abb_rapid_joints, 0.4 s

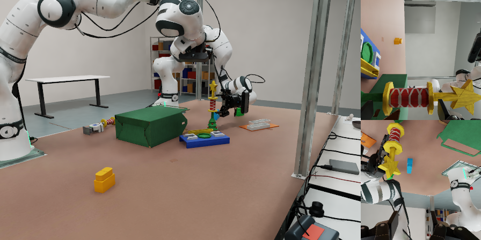R joints 40 36 3 -68 59 113 87, 466 158 382, -34 77 -54, -91 -40 1, 49. L joints -9 41 14 -112 -84 76 64, 505 275 158, -18 -98 1, 0 1 100, 89. Camera 1120 -907 397, -57 79 -24, 81 58 0
T_ROB_R: MoveAbsJ [40.4,36.5,2.6,-67.8,58.7,113.5,87.2], vmax, fine, tool0;
T_ROB_R: g_MoveTo 49.4;
T_ROB_L: MoveAbsJ [-8.8,41.3,14.2,-111.8,-83.6,75.7,63.7], vmax, fine, tool0;
T_ROB_L: g_MoveTo 89.4;

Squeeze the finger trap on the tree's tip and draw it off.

T_ROB_R: MoveAbsJ [40.4,36.5,2.6,-67.8,58.7,113.5,87.0], vmax, fine, tool0;
T_ROB_R: g_MoveTo 50.4;
T_ROB_L: MoveAbsJ [-10.0,40.7,13.7,-112.7,-84.2,77.1,63.8], vmax, fine, tool0;
